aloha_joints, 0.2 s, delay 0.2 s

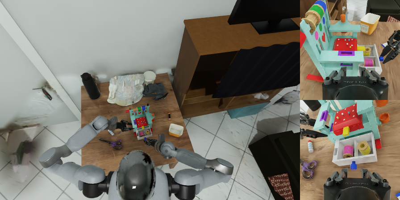R joints -38 38 -41 125 98 -18 43, 358 -15 50, 44 50 -75, 28 -86 -42, 35. L joints 34 -27 23 -106 -40 28 38, 446 92 109, 23 -70 -67, -95 -31 -1, 33. Camera -81 -37 1403, 52 0 -86, 3 -100 2
[0.587, -0.463, 0.396, -1.849, -0.692, 0.492, 0.659, 0.33, -0.665, 0.658, -0.713, 2.187, 1.708, -0.317, 0.748, 0.34]

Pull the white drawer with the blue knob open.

[0.586, -0.465, 0.398, -1.846, -0.690, 0.487, 0.669, 0.35, -0.647, 0.638, -0.694, 2.213, 1.742, -0.331, 0.760, 0.36]
